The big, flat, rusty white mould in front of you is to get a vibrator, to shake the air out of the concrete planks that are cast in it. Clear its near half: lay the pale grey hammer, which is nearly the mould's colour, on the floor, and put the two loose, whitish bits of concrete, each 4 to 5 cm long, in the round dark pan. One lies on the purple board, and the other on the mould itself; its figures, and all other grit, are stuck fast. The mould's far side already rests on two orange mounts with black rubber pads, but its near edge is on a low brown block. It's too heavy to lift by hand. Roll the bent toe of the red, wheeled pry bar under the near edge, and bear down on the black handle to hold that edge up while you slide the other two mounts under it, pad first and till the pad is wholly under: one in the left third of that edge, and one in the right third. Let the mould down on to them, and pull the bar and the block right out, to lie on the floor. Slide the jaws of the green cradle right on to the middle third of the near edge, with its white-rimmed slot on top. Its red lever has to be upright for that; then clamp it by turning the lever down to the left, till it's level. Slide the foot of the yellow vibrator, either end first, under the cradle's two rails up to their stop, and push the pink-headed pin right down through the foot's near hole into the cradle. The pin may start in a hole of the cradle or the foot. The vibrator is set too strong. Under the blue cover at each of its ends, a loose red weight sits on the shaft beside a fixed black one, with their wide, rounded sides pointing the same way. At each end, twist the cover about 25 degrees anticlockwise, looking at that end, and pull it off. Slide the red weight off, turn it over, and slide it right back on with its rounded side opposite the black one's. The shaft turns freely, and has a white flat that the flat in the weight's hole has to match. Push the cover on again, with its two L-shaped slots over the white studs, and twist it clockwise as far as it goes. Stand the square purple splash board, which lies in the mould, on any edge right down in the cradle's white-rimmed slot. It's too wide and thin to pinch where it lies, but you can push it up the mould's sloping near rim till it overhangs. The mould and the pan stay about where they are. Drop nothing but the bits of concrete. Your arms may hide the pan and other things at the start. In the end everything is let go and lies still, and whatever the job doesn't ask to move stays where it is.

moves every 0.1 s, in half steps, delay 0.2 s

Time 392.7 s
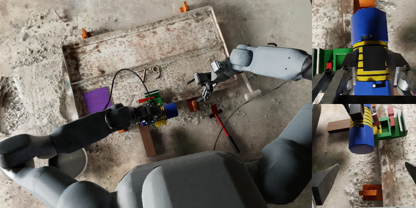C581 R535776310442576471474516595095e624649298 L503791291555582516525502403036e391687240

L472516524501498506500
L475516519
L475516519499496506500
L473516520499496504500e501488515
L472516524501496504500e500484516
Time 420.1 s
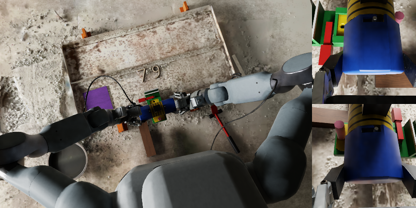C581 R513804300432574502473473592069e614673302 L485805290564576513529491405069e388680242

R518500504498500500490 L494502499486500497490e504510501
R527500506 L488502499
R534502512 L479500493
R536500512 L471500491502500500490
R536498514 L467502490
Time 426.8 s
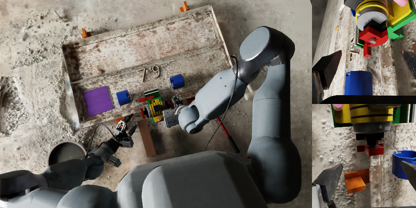C581 R519793298488594533474465590085e575657319 L473798283558537573516582446084e386691214

R498498498502498498500e452484503 L507504487508500502500
Re456484502 L504506491
R501496504
R503498503
hold
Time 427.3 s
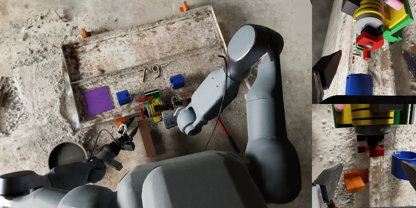C581 R519793297490593534473464590085e567654319 L474798281558534574515585450084e388694214

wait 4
L512508519506500501490
L523514534510502502490
L520510527506502501493
L509510523503500503500
L511512523505500503500
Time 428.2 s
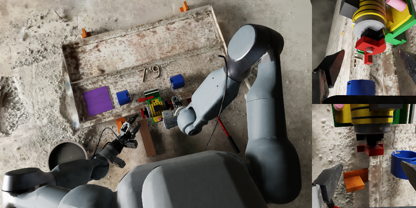C581 R520792297490593534473464589085e567654319 L478800285558531575514587453075e390697216

L515508526
L508506520504500501500
L503506513
L504504511
L506504512
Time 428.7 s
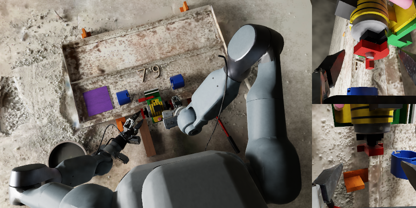C581 R520792297490593535473464589085e567654319 L481802290558530576513589456075e393701218

L507504514
L507504516
L504502511
L501500506
hold
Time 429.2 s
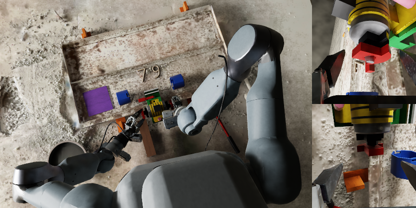C581 R520792297490593535473464589085e567654319 L483803292558529576513589456075e394703219

hold
hold
hold
hold
L500500500500500500460
L500500500500500500460
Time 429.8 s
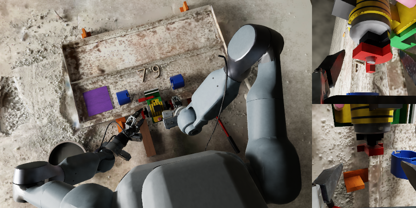C581 R520792297490593535473464589085e567654319 L482803293558529576513589456075e395703220

L500500500500500500460
L500500500500500500460
L500500500500500500460
L500500500500500500460
hold
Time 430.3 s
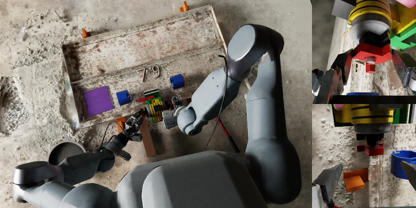C581 R520792297490593535473464589085e567654319 L482803293558529576513589456053e394702220

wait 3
L500500500484500496490
L500502500469500491490
L500500500465500490490
L500500500465500490490
L500500500465500490490
L500500500465500490490
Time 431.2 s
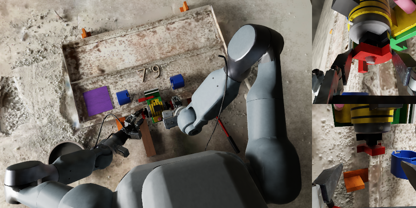C581 R520792297490593535473464589085e567654319 L483804292561543567519574436053e390696220

L500500500465502490490
L500500500465502490490
L500500500465500492490e490484498
L500500500465500492490e495488497
L500500500465500490490
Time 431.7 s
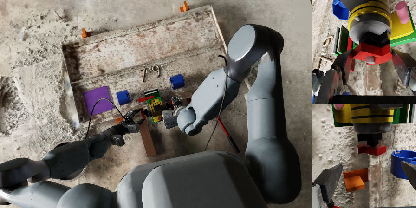C581 R520792297490593535473464589085e567654319 L483804291566556550525547415053e387690222

L500500500465500490490
L500500500465500490490
L500502500465502490490
L498502500467502490490
L498502500467500490490
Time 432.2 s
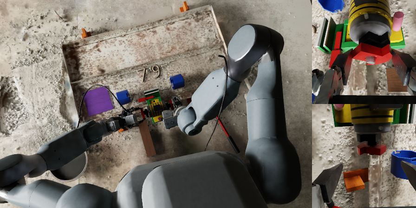C581 R520792297490593535473464589085e567654319 L483804290572563530528513405053e386688225

L498502500465500490490
L498502500465502490490
L498502502465502490490e515520522
L498502502465500490490e518524521
L500502502465498490490
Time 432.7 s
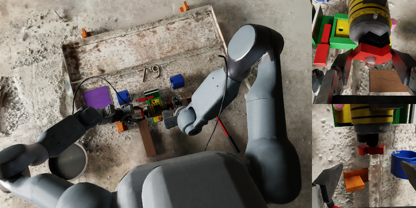C581 R520792297490593535473464589085e567654319 L483804289578562508526479406053e389689232

L500502502467500490490
L498502502482500496490
hold
hold
hold
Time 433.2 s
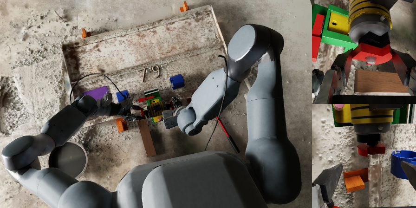C581 R520792297490593535473464589085e567654319 L484803289582557496525458413053e393693237

R493518505500500498487
R486532509500500498488
R485528505498500500491
R488524508e471506500
R488524508e470508497
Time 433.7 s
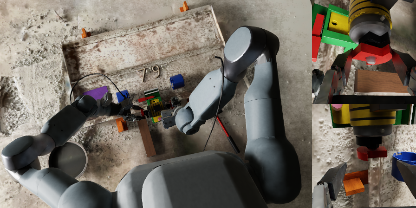C581 R518796298491593534473465589073e564656319 L484803289582557496525458413053e393693237

R492522508
R495518503
R496516501
R495516503
R495516503
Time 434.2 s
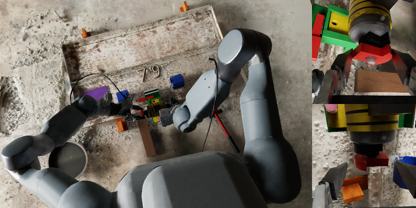C581 R517801300491593534473465590072e561658319 L484803289582557496525458413053e393693237

R495514503
R496514501
R496510499
R497506497
R497504497
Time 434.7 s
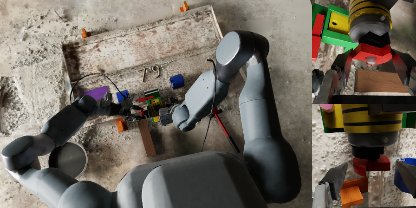C581 R517804301491593534473464590072e560660319 L484803289582557496525458413053e393693237

R497502497
hold
hold
hold
R498500498500500500460
R498500498500500500460
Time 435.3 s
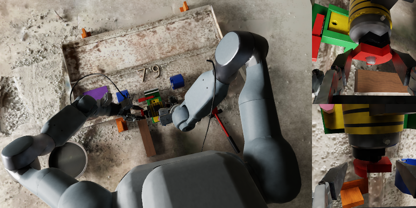C581 R516804301491594534473465590072e560661319 L484803289582557496525458413053e393693237

R500500500500500500460
R500500500500500500460
R500500500500500500460
R500500500500500500460
hold
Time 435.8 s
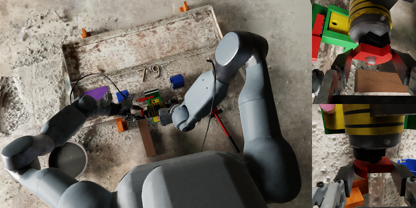C581 R516804301490593534473465589049e560660319 L484803289582557496525458413053e393693237

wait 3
R510500502
R521500505
R535500510496500501490
R540500511493500503490
R550500514487498505490
R546498513481496510490
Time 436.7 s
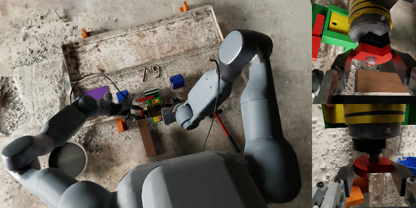C581 R521804302489594532473466590049e565658319 L484803289582557496525458413053e393693237

R545496520486498509490e570466498
R529496517493500505490e554486496
R512498511506458491490
R499498506516414483490
R503498507521402480490e420474500
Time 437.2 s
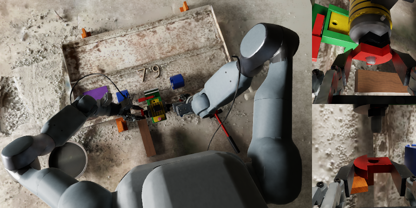C581 R529804303481596520459474588049e571650319 L484803289582557496525458413053e393693237

R510498509521402478490e435480495
R507498506519404478490
R503498505519402480490
R506498508519400478490e465492492
R510498509521402478490e504498501
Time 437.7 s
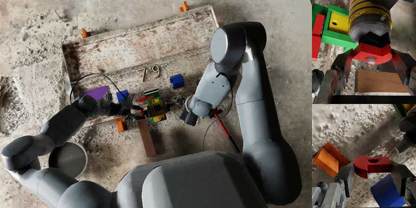C581 R529804302480596519403477512049e551645318 L484803289582557496525458413053e393693237

R500496510521402482490
R499498504519400482490
R502498502519402480490e510502502
R503498505521404480490e516502504
R500500502519406482490
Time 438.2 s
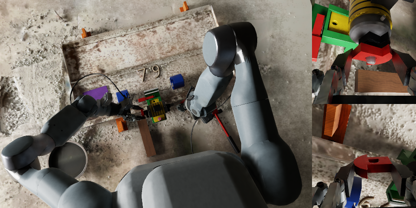C581 R531804304481597518435501424049e546645317 L484803289582557496525458413053e393693237

R501502496517404481490
R502500498517402479490e510502502
R504500501519404480490e516502504
R490498500512450484490
R484500496503494488490
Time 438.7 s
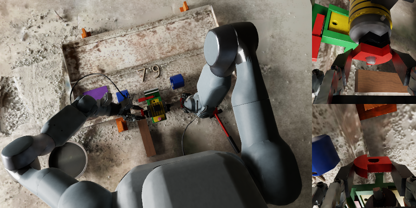C581 R531804305482597518525522406049e547645317 L484803289582557496525458413053e393693237

R473498494501502494490e523510505
R480498499503502495490e537514508
R480500497501504494490
R480500497501504494490
R480500497501502494490e527518506
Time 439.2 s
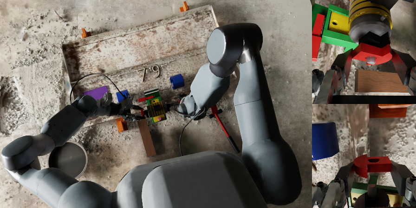C581 R528804305491598520528522407049e551647318 L483803289582557496525458413053e393693237

R484500498e545524508
R490500500
R494500499
hold
hold
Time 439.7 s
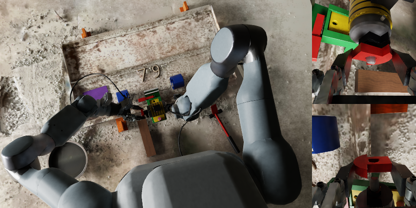C581 R525804305494598521528522407049e554650319 L483803289582557496525458413053e393693237

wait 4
R495500497498502498490
R487498493495502497490
R479498493e532518503
R482498500e546526504
R485502494
R483500494
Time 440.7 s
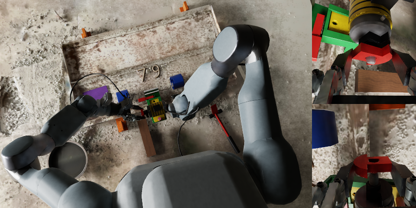C581 R523804304496598519528519406049e557652319 L483803289582557496525458413053e393693237

R484498498e512516501
R482500496e515520499
R485500494
R485500494
R487500495
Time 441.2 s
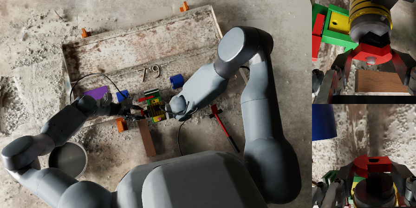C581 R519804303495598519527519406049e560655319 L483803289582557496525458413053e393693237

R485500494
R490500498
R494500499e504508499
R497500497e506508499
R497500497
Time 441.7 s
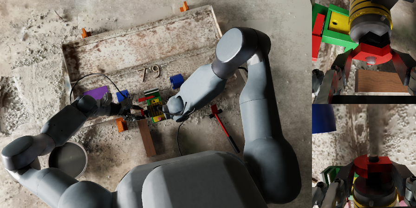C581 R517804302496598519528519406049e560656319 L483803289582557496525458413053e393693237

hold
hold
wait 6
L502500498498500500519
L502500498498500500519
L502498498500502498517
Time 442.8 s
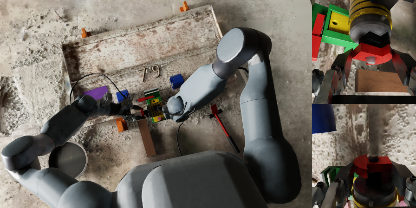C581 R517804302496598519528519406049e560657319 L483803289582558496526458413054e393693237

L506494499501502496506
L508492500
L510492500
L510490500
L510490500
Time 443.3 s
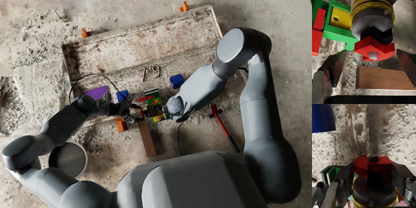C581 R517804302495598519528519406049e560657319 L482805289581558496526457413072e392692236

L487472501502500500500
L465456502503500503500
L473456502509502516500
L498462498514504528500
L527458492517506526500
L529462488517506526500
L529466488514506528500
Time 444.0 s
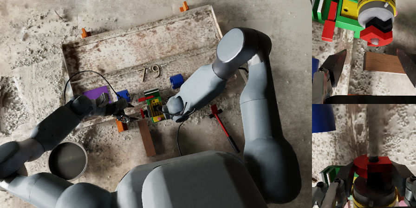C581 R517804302495598519528519406049e560657319 L474799289567574502534471411072e386684232

L529468488514504528500
L529470488516504528500e499500494
L528474484514506530500
L530478486514506528500
L531480489514506528500
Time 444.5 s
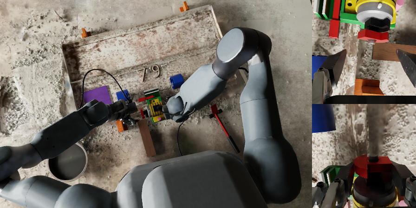C581 R517804302495598519528519406049e560657319 L474796288539591512538496408072e385678234

L529486482512504529500
L522486486515508532500
L507492485514508536500
L508494483513506534500e606456647
L511494486513506532500e616482621
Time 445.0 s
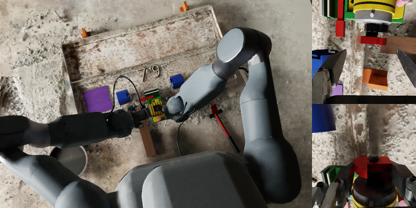C581 R517804302495598519528519406049e560657319 L477794287510596525535520409072e396671259

L511496486513506534500
L515498487506504518500
L515500487e525498518
L505498495e510488509
L505498497
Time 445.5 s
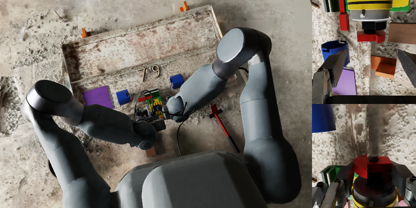C581 R517804302495598519528519406049e560657319 L478794285490594533527535410072e416669281

L505500495
L507498495
L508498494
L508498494
L508498494
L508498494
L508498494
L507498495
L505498497
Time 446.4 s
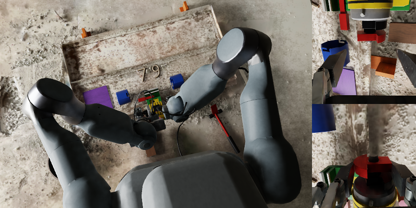C581 R517804302495598519528519406049e560657319 L478794285491594533527535410072e417668282

hold
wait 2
L505518507502500500500
L509534516504500501500
L505530513e541498526
L500526510502500500500e547486529
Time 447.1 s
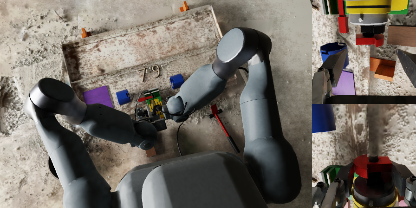C581 R517804302495598519528519406049e560657319 L480796287491594534527535410072e419669283

L496522516
L493522513
L496518507502500500500e531496515
L497516505e535492518
L494514509
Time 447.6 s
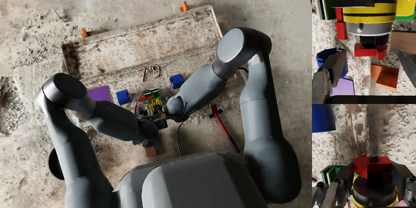C581 R517804302495598519528519406049e560657319 L481802288492593535527536411072e426669287

L491514510
L496514507
L497514505
L497510503
L496504501
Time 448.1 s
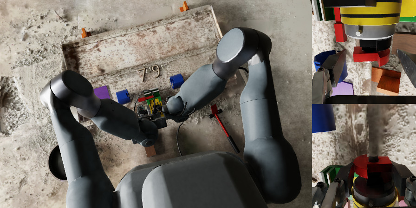C581 R517804302495598519528519406049e560657319 L480805290492593536527537411072e430668289

Le509500504
Le509500504
hold
hold
hold
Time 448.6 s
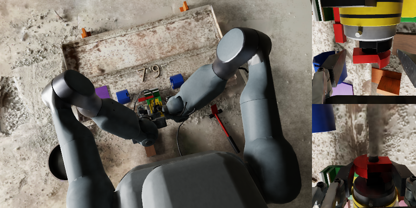C581 R517804302495598519528519406049e560657319 L480805290492593536527537411072e431668289

L500502500500500502460
L500502500500500502460
L500500502502500500460
L500500500500500500460
L500500500500500500460
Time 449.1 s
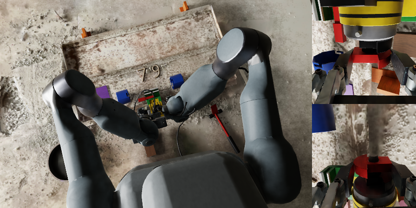C581 R517804302495598519528519406049e560657319 L479805290491593536527537411049e431668289

L500500500500500500460
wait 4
L490500498
L481500494
L473502492
L475502492
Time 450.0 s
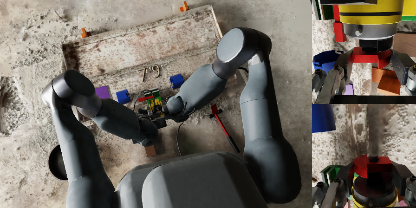C581 R517804302495598519528519406049e560657319 L478805290491593536527537411049e430668288

L472502489495502493490
L470500489493504486490
L463498490490504479490
L468498489487506475490
L461498491487506475490
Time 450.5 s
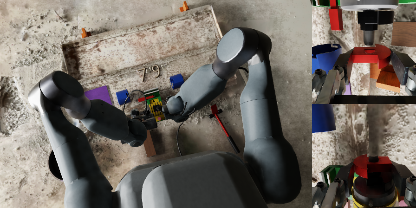C581 R517804302495598519528519406049e560657319 L473806287503595532527530409049e422662286

L464498494488506473490
L471500502500544498490
L480500506515584522490
L498500502518598527490e567478540
L490502498518598527490e553484529
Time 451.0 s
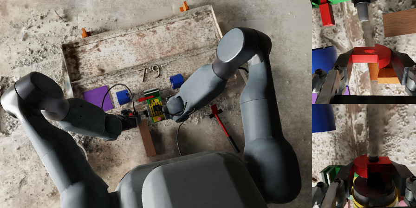C581 R517804302495598519528519406049e560657319 L468806286520595523496525403049e419651284

L492500498519596525490
L494500501518596527490
L490500500520596527490e578490526
L492500500519598525490e566496517
L490500498518596527490
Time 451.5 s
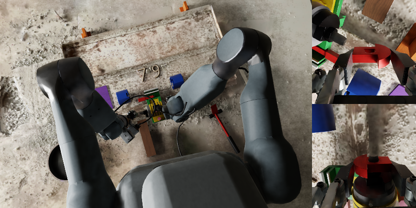C581 R517804302495598519528519406049e560657319 L468805287519595523415528455049e440647294

L495500503520598527490
L491500502521596525490e494500499
L495500503519594525490e486500497
L498500502521598525490
L499500504521600525490
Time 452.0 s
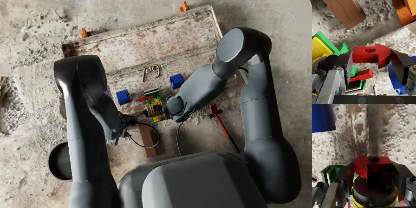C581 R517804302495598519528519406049e560657319 L467805287517596523410506544049e447646296

L494500499518600527490e492500498
L496500499519596525490e486500497
L506498510513548525490
L511500513505504524490
L529498507500498516490e490506498
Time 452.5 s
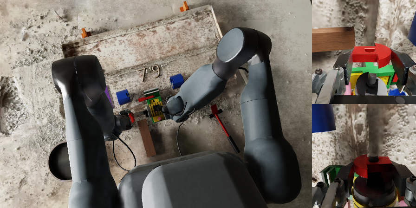C581 R517804302495598519528519406049e560657319 L466805288512596526471479593050e446647295

L516498504500498510490e469508493
L516498502502498509490
L512498503501498513490
L520500503501498513490e486520497
L517500508503496515490e471528493
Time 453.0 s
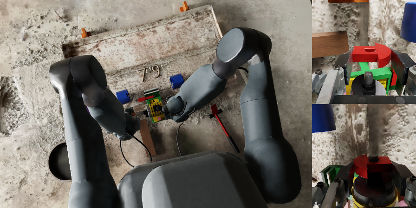C581 R517804302495598519528519406049e560657319 L470805290499596526472475593050e445648295

L513500505500496510490
L513500505
L501500504e486506497
Le484506496
hold
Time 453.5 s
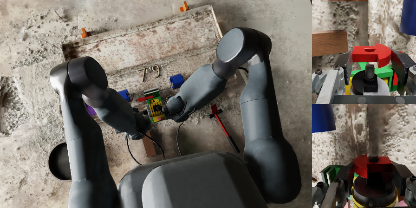C581 R517804302495598519528519406049e560657319 L473805291491596527473472592050e444652295

hold
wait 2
L507500504504498501490
L513500505505498503490
L518502500e468532489
L518500504e450532484
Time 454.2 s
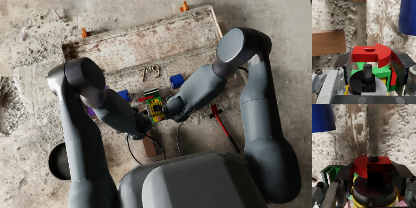C581 R517804302495598519528519406049e560657319 L473805291490595529472469591050e441654294

L514502503
L518500504
L516500504e468526487
L519500506e461532483
L519502506
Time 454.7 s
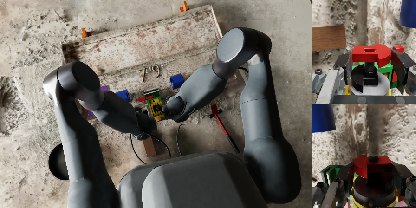C581 R517804302495598519528519406049e560657319 L476805292489595529473469591050e436658292

L525500508
L531500509
L533500510e493520494
L533500510503500495490e489518493
L531500509504498493490
